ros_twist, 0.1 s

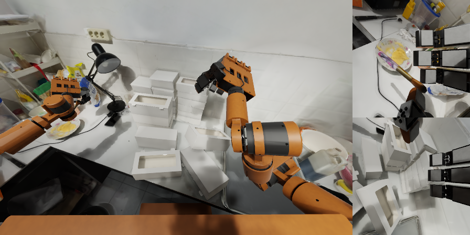R 545 -119 436, 19 53 -82, -51 77 38, 56, tips -132 -50 134, -157 -113 131, -133 -141 129, -111 -168 117. L 730 650 224, -14 25 -96, 20 96 22, 12, tips -135 67 121, -120 92 117, -84 105 113, -60 128 102. Base. Head 0 45. Camera 89 2 708, 72 -1 -70, 0 -100 0

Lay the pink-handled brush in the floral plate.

right_twist: {linear: {x: 0.000, y: 0.000, z: 0.000}, angular: {x: 0.00, y: 0.00, z: 0.00}}
right_gripper: {position: 0.055}
right_thumb: {thumb_x: 0.000, thumb_y: 0.000, thumb_z: 0.000}
right_index: {index_x: 0.000, index_y: 0.000, index_z: 0.000}
right_middle: {middle_x: 0.000, middle_y: 0.000, middle_z: 0.000}
right_ring: {ring_x: 0.000, ring_y: 0.000, ring_z: 0.000}
left_twist: {linear: {x: -0.080, y: 0.341, z: -0.145}, angular: {x: 0.41, y: 0.45, z: 0.03}}
left_gripper: {position: 0.010}
left_thumb: {thumb_x: 0.000, thumb_y: 0.000, thumb_z: 0.000}
left_index: {index_x: 0.000, index_y: 0.000, index_z: 0.000}
left_middle: {middle_x: 0.000, middle_y: 0.000, middle_z: 0.000}
left_ring: {ring_x: 0.000, ring_y: 0.000, ring_z: 0.000}
cmd_vel: {linear: {x: 0.000, y: 0.000}, angular: {z: 0.00}}
head: {pan: 0.00, tilt: 0.00}
